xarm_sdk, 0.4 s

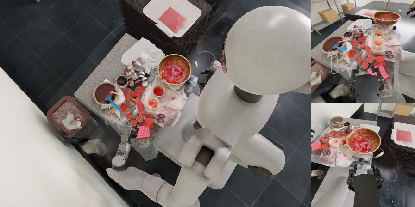R 141 -195 120, 76 19 -62, 25 -97 0, 58. L 315 239 71, 34 -75 -57, -91 -41 0, 45. Camera 110 317 1243, 14 -21 -97, -83 -56 1
right.set_servo_cartesian([140.7, -194.6, 119.9, 179.7, -52.0, 14.5])
right.set_gripper_position(703)
left.set_servo_cartesian([314.5, 238.5, 71.2, 179.8, -55.4, -65.7])
left.set_gripper_position(548)

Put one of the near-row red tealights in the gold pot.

right.set_servo_cartesian([130.8, -182.3, 67.1, 180.7, -51.9, 13.6])
right.set_gripper_position(512)
left.set_servo_cartesian([313.8, 240.1, 70.3, 179.8, -55.1, -65.9])
left.set_gripper_position(545)
